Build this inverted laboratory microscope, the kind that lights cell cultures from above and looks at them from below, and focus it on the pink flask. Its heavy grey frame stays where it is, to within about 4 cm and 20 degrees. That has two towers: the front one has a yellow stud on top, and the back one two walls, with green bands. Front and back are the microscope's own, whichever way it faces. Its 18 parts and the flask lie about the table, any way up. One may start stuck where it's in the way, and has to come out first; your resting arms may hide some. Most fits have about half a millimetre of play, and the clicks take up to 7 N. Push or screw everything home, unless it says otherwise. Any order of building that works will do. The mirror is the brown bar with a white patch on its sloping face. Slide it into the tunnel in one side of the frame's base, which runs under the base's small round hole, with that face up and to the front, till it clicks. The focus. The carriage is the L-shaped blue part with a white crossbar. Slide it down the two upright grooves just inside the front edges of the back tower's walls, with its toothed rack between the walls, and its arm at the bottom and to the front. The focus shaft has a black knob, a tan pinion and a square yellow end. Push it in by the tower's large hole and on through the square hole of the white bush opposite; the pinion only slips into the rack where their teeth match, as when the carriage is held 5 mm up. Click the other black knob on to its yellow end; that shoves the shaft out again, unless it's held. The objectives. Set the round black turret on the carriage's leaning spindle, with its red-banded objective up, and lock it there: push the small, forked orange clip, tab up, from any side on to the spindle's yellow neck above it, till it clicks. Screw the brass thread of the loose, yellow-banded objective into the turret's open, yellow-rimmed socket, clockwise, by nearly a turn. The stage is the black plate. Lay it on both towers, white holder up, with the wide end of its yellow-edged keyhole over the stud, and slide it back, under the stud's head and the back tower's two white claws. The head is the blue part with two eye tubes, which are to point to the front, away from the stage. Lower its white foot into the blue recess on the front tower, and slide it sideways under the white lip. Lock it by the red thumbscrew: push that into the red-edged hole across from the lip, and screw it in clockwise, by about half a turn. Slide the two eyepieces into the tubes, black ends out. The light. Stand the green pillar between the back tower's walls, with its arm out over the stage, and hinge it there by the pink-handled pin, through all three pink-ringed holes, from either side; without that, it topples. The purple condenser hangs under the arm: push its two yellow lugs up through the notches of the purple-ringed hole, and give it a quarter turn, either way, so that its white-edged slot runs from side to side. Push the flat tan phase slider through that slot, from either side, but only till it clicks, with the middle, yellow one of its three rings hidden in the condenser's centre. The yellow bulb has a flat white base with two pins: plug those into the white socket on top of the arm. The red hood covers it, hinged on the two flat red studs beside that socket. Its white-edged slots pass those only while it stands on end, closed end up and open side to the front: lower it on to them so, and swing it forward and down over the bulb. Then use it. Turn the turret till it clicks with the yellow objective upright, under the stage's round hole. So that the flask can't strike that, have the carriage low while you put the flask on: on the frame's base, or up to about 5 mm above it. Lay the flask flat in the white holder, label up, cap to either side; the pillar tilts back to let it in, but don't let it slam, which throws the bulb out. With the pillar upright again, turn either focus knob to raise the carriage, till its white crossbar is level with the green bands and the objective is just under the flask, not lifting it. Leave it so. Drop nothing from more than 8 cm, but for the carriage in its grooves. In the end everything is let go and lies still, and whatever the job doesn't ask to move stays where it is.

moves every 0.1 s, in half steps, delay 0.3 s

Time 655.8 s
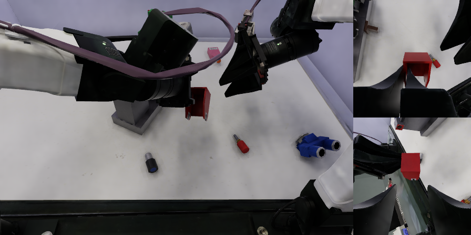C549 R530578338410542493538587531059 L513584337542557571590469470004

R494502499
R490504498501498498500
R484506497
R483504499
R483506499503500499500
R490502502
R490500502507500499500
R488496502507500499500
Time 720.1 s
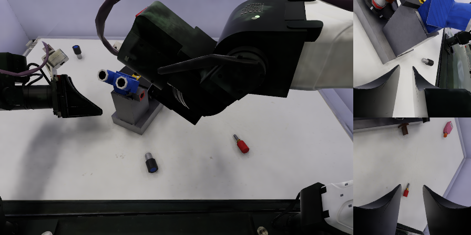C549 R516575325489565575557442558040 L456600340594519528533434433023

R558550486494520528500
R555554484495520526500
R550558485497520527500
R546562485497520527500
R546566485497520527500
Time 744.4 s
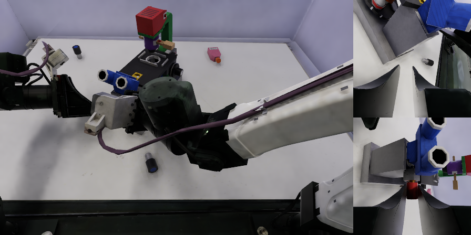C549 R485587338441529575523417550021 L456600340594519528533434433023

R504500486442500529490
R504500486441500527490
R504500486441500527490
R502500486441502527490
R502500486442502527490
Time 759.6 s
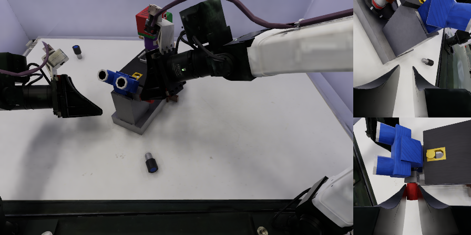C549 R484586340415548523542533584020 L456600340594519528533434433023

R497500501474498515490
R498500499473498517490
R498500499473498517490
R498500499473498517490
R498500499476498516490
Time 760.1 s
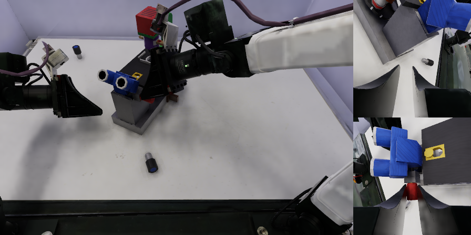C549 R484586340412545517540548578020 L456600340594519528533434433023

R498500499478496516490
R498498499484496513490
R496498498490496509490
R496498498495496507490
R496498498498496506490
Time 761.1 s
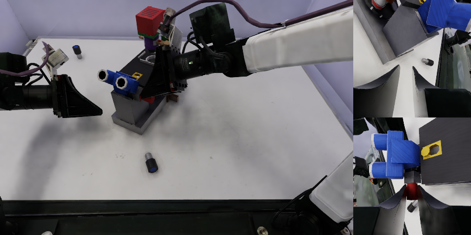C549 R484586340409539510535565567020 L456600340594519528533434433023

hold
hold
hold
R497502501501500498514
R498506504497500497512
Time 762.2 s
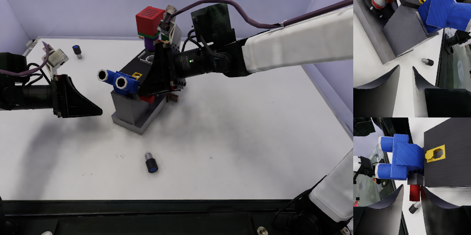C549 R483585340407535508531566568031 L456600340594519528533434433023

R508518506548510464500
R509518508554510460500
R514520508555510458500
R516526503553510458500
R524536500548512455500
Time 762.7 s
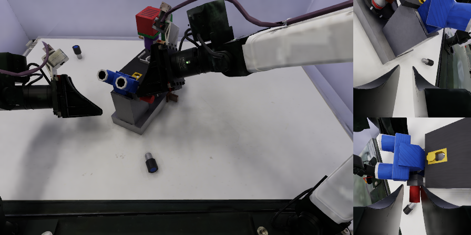C549 R483584340409539514535553577031 L456600340594519528533434433023

R530544500547514453500
R530546500546514454500
R532550501543514455500
R532552501534512460500
R532554501527512462500
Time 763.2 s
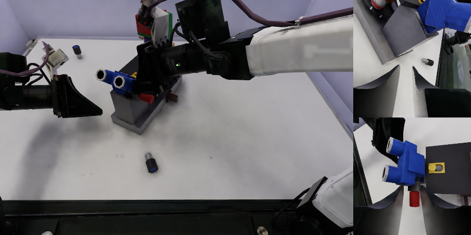C549 R480581341414542529541521589031 L456600340594519528533434433023

R532554501520510465500
R532556501516510468500
R532556501508510471500
R532556501505510474500
R532558501502510475500
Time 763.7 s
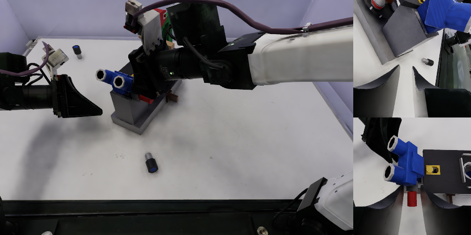C549 R480580341419543540543498590031 L456600340594519528533434433023

R533558499500510474500
R533558499500510474500
R532558501500510476500
R532558501500510476500
R533558499500510476500
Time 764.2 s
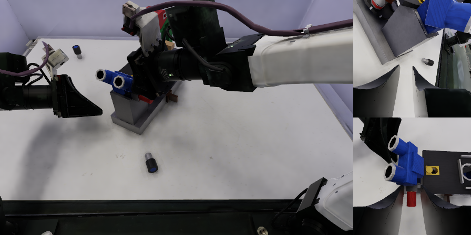C549 R480580341419543540543496590031 L456600340594519528533434433023

R538558497500510476500
R544558495500510476500
R549558493498510475500
R554558491498510473500
R558558488497512472500
R558562486495510472500
R556570485492510468500
R553578488490510467500
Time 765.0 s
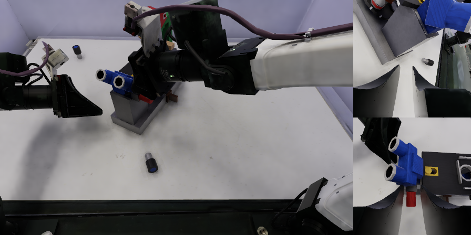C549 R481578341418539542543494590031 L456600340594519528533434433023

R551584487488510467500
R553584488488510467500
R551584487488510467500
R547578487488510467500
R540562489489508471500
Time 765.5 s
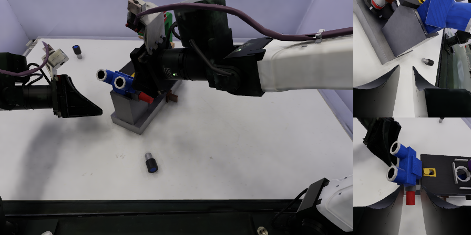C549 R481577341418537543543492590031 L456600340594519528533434433023

R533550488488506477500
R526542485488504482500
R520536485488502486500
R517534486488500486500
R516534489488500488500
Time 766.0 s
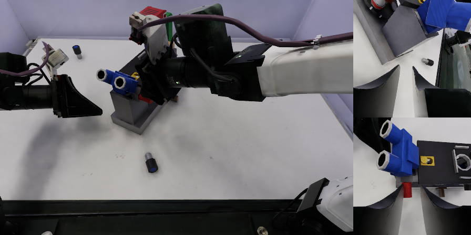C549 R485583341423544546546489588031 L456600340594519528533434433023

R513532490490500489500
R510528491491500490500
R508526491492500492500
R507522494492500492500
R503512499
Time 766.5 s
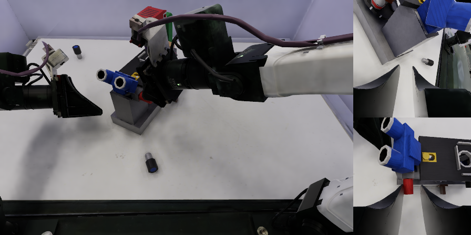C549 R486584340424547545545489588031 L456600340594519528533434433023

R488486508504500506500
R484474513508500512500
R481468514510500513500
R481468514508500512500
R484472511506500511500
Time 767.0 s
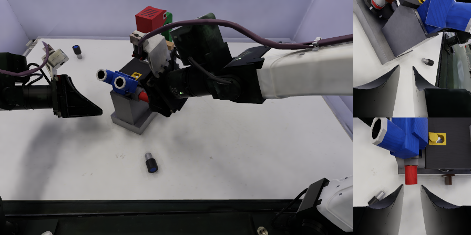C549 R490591337429557542545491589031 L456600340594519528533434433023

R488478508505500509500
R491482507504500506500
R494488504
R496492500
R497494501
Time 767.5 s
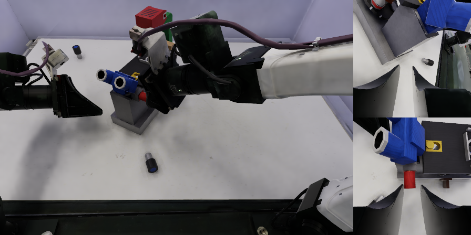C549 R488588338427552544546490588031 L456600340594519528533434433023

R498494499
R498494499
R494494499
R489496495
R486498496
R485502500
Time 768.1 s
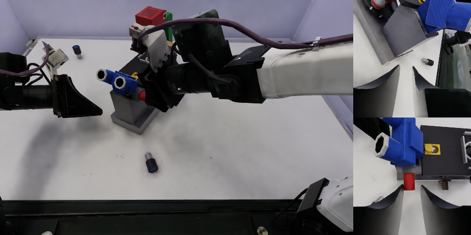C549 R488587339426551544546490588031 L456600340594519528533434433023

R484502502
R484504502
R487506501
R489506500
R494508498
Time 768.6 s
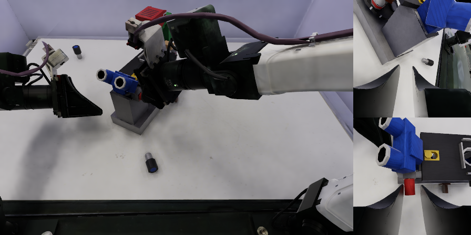C549 R485586340425550544546491588031 L456600340594519528533434433023

R497508497
R500508496
R500508496
R500510496
R500508496
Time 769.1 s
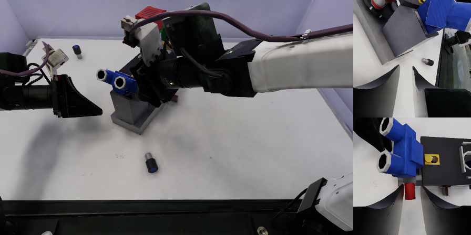C549 R484585340425550544546491588031 L456600340594519528533434433023

R502508496
R503506497
R503504499
R503504499
hold
hold
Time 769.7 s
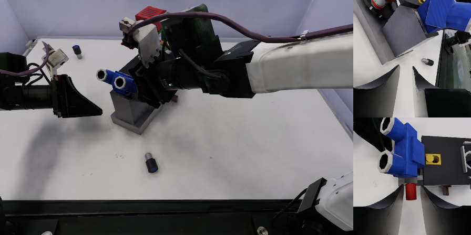C549 R484586340426550545546490588031 L456600340594519528533434433023

hold
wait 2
R499504497500500500495
R500508496500500500495
R500508496500500500470
R500508496500500500473
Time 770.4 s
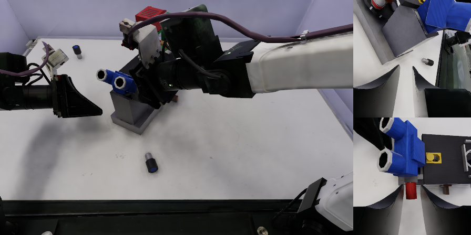C549 R484586340426551544546490588031 L456600340594519528533434433023

R502506501502500501481
R502506501502500501481
R502506501500500500481
R503506499491500505490
R503506499481500509490
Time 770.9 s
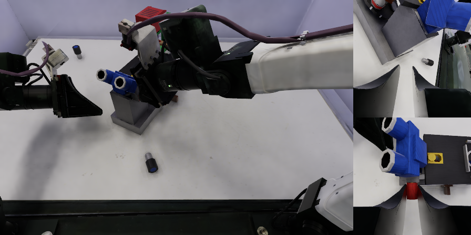C549 R483586339426551544546491588019 L456600340594519528533434433023

R503506499472500514490
R500506496464498517490
R500504496462498518490
R500504496458496517490
R501502494457496514490
R503500493456494511490
R506500492456494511490
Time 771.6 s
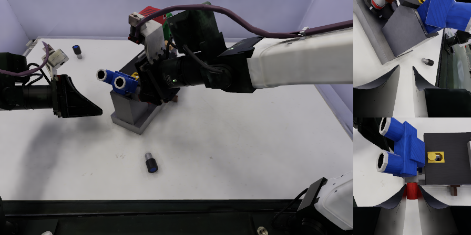C549 R484586339421550536545508589019 L456600340594519528533434433023

R507500490456496511490
R505500489458496512490
R505500489457498514490
R505500489457498514490
R500500500500500500490
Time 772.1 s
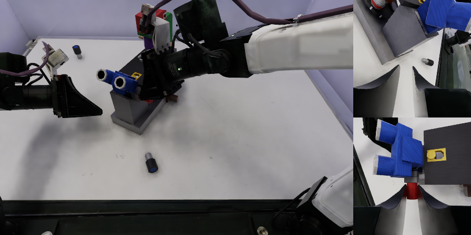C549 R484586340417551523543531585019 L456600340594519528533434433023

R500500500500500500490
hold
R503500503
R506500502506502496517
R506500502511502494517
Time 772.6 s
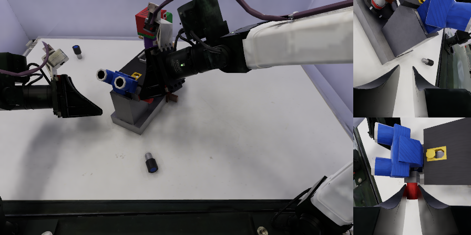C549 R484586340415550519541539583020 L456600340594519528533434433023

R508500501511502494516
R509498495510498498500
R523496486507498499500
R537496479
R536496476
R536490476
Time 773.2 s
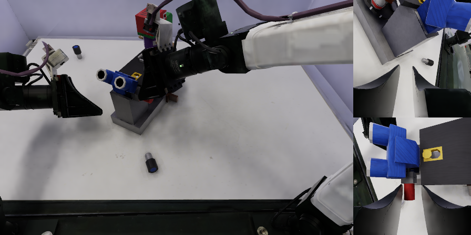C549 R484587341417551522544536583035 L456600340594519528533434433023

R537488481
R539494480
R536498476
R530500476499494497500
R528502475496494498500
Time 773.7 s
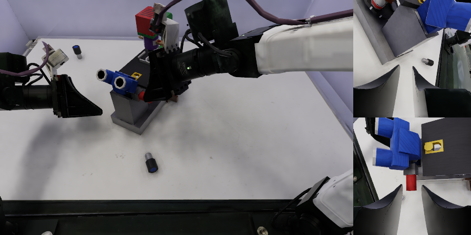C549 R488585339417550524544533584035 L456600340594519528533434433023

R528504475496494498500
R531502474496494498500
R527502472496494498500
R522502475498494499500
R518506477498494499500
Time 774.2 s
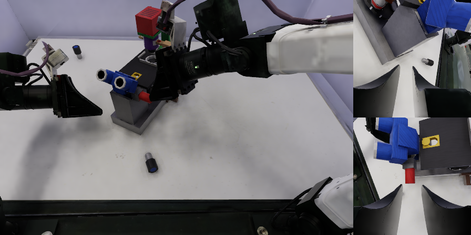C549 R491584338417550524544533583035 L456600340594519528533434433023

R516508479496494498500
R515508480496494498500
R514506482496494498500
R514506482498494499500
R511504485
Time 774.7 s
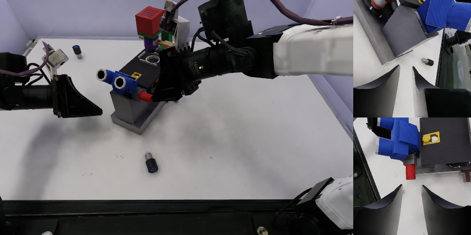C549 R493584337417550524544533584035 L456600340594519528533434433023

R507502488
R501502494
hold
hold
hold
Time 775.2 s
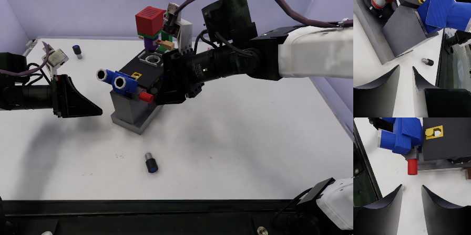C549 R494584335416550522542533585035 L456600340594519528533434433023

hold
hold
R494470504496502498510 L482484505501498507521
R489442504495504496510 L462470512503494514521
R478424499487508490507 L451466538502488525516
R466412498482512486500 L440466563503482534500
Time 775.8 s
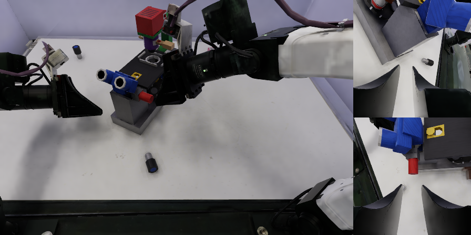C549 R495585334417551521542534584038 L456600339594519528533433433028

R467436490477516482500 L450484561498484534500
R472478479469518471500 L451502564491482535500
R481506474465522465500 L449514567487480536500
R484512478468524464500 L448520571488478534500
R484512476473526467500 L445518577489476535500
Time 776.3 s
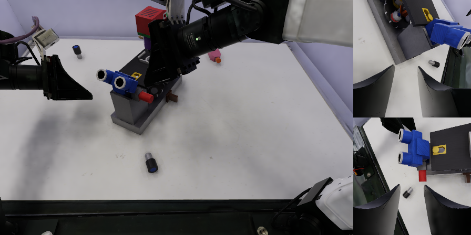C549 R490570334419554520544536582044 L449593349589530534545441433044

R487510475476526466500 L442516579491474535500
R484510476479526467500 L442514584492474534500
R484514476483526464500 L440512588492472534500
R485520474485528463500 L442512588492472534500
R488522473488528462500 L443512587493470532500
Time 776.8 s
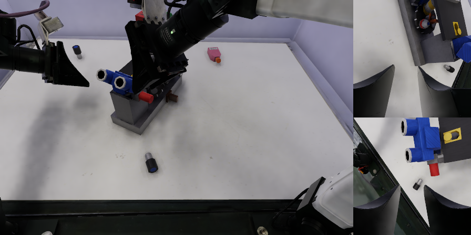C549 R485571328432571516558539572044 L442595362578547542563449441044

R490522474491528461500 L445512587494470530500
R492522473493528460500 L442512588494468530500
R494522473497528462500 L445510587494468528500
R497524471500528461500 L447506588496466529500
R500524470505528459500 L447504588498466530500
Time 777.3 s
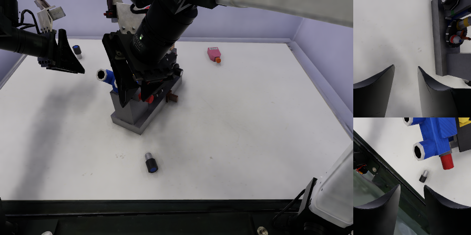C549 R481574320450585515572532561044 L431597380559561552580462453044

R501522472507528459500 L448504584499466528500
R504522471513526460500 L445502587501464529500
R508524471516526459500 L443504587502462527500
R514522473517524460500 L445502581502464525500
R515524471525524458500 L445502583504464526500
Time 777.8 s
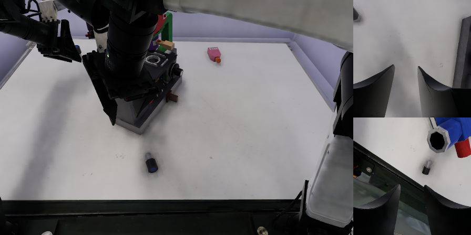C549 R477578312470594518583516554044 L422598396540569560591475468044

R517528470531524454500 L444502585504462526500
R519522480527520462500 L454500567504468521500
R526536481533518460500 L459502561505470519500
R536550483536516457500 L463504551504472517500
R533538495532514466500 L472498545505478513500
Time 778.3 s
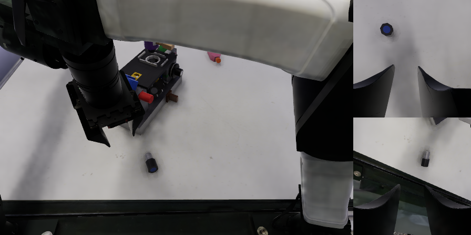C549 R477583304490596526587495549044 L414599410521572566598488483044

R540554504524510469500 L479498539504482511500
R545562511518508473500 L484498528503486508500
R550566515513506475500 L485494529506486507500
R531542520514504487500 L490494524505488504500
R518530523514504493500 L491496520505490504500
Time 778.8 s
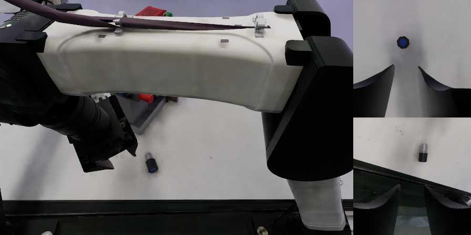C549 R481594298511593536586473544044 L410602417508573568600495493044

R513524525515504496500 L492494523505492504500
R517522527515504496500 L493494521505494504500
R519520526513504495500 L495492522505494504500
R514508523514502497500 L497492518505494504500
R511502524514502497500 L496492515505494504500
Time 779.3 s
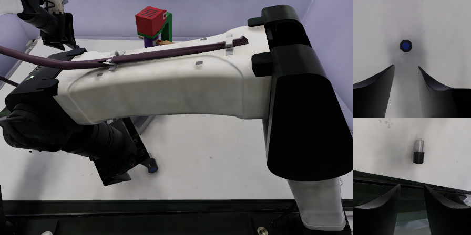C549 R485603298517592536584468544044 L409603418506573568600496495044

R511498524514502497500 L496490514505494504500
R513500525514500497500 L496490514506494502500
R515500526512500497500 L496492514506494502500
R515498526512500497500 L496490514506496502500
R512494527514500497500 L496492514506496502500
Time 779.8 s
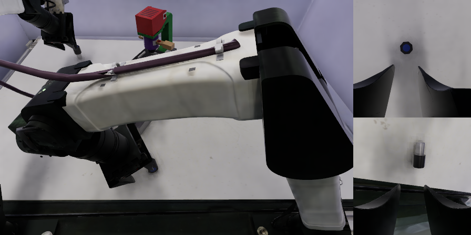C549 R486608299518592536584467543044 L409603419505573568600496496044

R511490524514500497500 L497492512
R511488520512500497500 L499494508
R511484520512500497500 L499496506
R511484520512500497500 L500496504
R511484520512500497500
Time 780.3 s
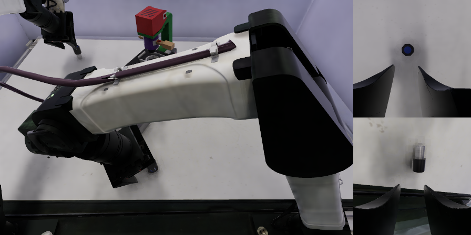C549 R487610300518592536584467542044 L408602420503572569600498498044

R512484518512500497500
R510484517512500497500
R510486513510500498500
R509488508505500498500
R510494502
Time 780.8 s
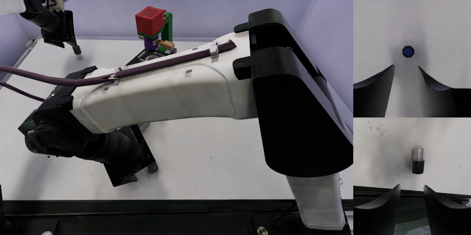C549 R487610301518591538584466541044 L408602421503571570600498499044

R507498499
R506502496
R503502497
R501504498
R499504497
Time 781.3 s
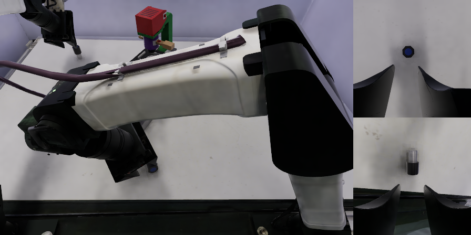C549 R488608303519589541584464540044 L408602421503571570600498499044

R499504497
R499504497
R499504497
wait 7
R500508500 L501506503
R501512503 L501510507500498500500
R501516507 L502514512
R498518510501500503500 L503516514500496500500
R495520511 L503516519502494501500
R493516510 L500510515502494501500
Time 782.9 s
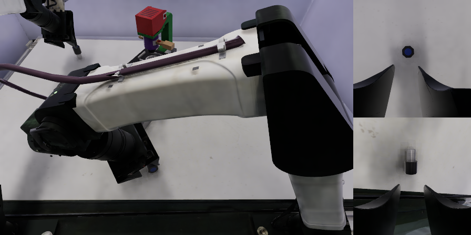C549 R489608303520589541583462540044 L408602421503571570600498498044

R491514511503496503500 L499506517504494502500
R490514513503496503500 L498504521504494502500
R492516514503496503500 L495506522504492502500
R496518515 L497510523504492502500
R495520517505498504500 L497514518502492501500
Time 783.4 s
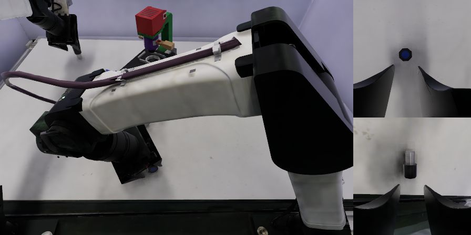C549 R490611304521589541583462540044 L410606423501572569600498500044

R493516517505498504500 L497510516503494499500
R491514516505498504500 L497508518503496499500
R491514516505496504500 L494508519
R493516517505496504500 L496508520
R495516517506498502500 L496512515502496501500
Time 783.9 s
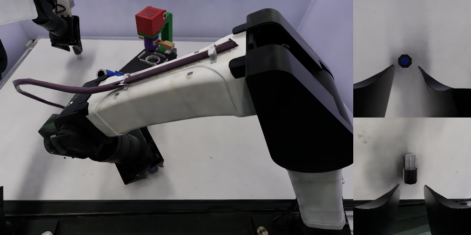C549 R491615305520589541583462540044 L410608425499572570600499502044

R492514518506498502500 L494514513
R492514518505498504500 L496514514
R493512517506498502500 L497508512
R494510515 L497504507
R490504513 L498500506
